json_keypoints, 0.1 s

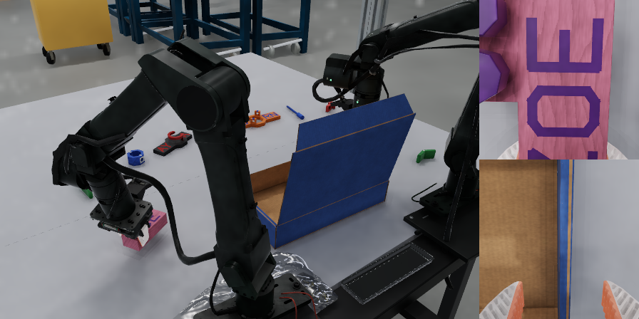R 206 -171 111, 1 -2 -100, -4 -100 1, 45. L 271 391 46, 12 -22 -97, -86 -51 1, 40. Camera -404 589 625, 71 -48 -51, -56 -83 0
{"right": {"points": [204.1, -169.1, 231.3, 207.2, -138.6, 110.8, 204.5, -203.3, 111.8]}, "left": {"points": [256.7, 418.0, 162.5, 245.4, 375.8, 46.8, 297.0, 406.4, 46.1]}}

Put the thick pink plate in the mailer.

{"right": {"points": [204.1, -169.2, 231.3, 207.5, -138.2, 110.9, 204.7, -203.5, 111.7]}, "left": {"points": [270.3, 381.3, 187.1, 266.6, 345.4, 70.1, 308.4, 371.2, 71.1]}}
